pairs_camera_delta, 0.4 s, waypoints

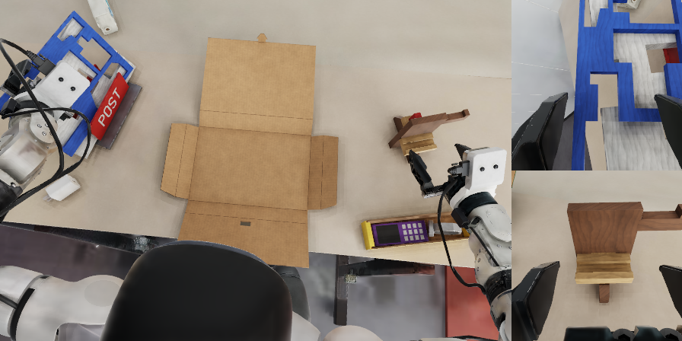R 313 -31 626, -18 -72 67, 98 -19 6, 79. L -356 -156 615, -25 -67 70, 51 53 68, 65. Camera 684, 0 -29 -96

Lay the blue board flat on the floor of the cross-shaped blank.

R: position x=+0 y=+0 z=+0 grip=+1 | L: position x=-10 y=-21 z=+17 rotation rx=+0.0 ry=-0.3 rz=-0.9 grip=+1
